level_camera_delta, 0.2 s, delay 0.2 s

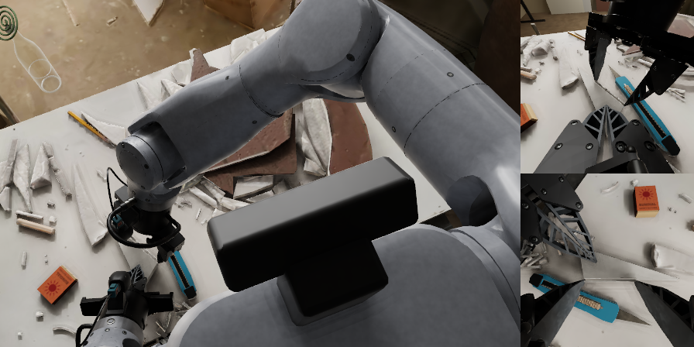R -202 886 204, -26 91 -32, -74 2 67, 73. L -207 881 155, -4 69 73, 100 -1 6, 0. Camera 905, 0 93 36, 100 0 0

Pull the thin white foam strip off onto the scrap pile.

R506478511500500500496 L497505497498500501501
